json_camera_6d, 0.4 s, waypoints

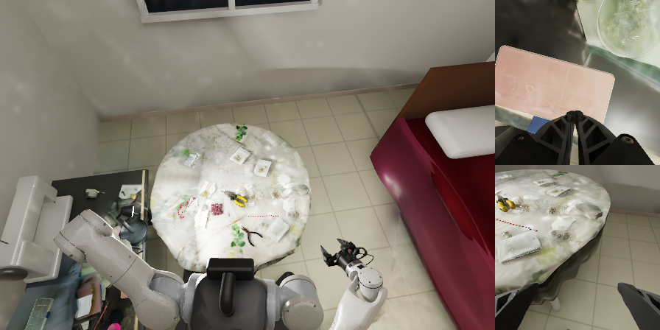R 358 347 1179, -31 -32 89, 93 -31 21, 82. L -514 476 1211, -12 59 80, -49 -74 46, 0. Camera 1305, 1 -53 -85
{"right": {"position": [0.358, 0.347, 1.179], "rotation": [-0.211, -0.894, -0.396, 0.927, -0.311, 0.208], "gripper": 0.082}, "left": {"position": [-0.514, 0.476, 1.211], "rotation": [-0.864, 0.333, -0.377, -0.488, -0.739, 0.464], "gripper": 0.000}}

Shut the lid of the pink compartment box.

{"right": {"position": [0.358, 0.347, 1.179], "rotation": [-0.211, -0.894, -0.396, 0.927, -0.311, 0.208], "gripper": 0.082}, "left": {"position": [-0.514, 0.478, 1.216], "rotation": [-0.864, 0.332, -0.379, -0.488, -0.741, 0.462], "gripper": 0.001}}
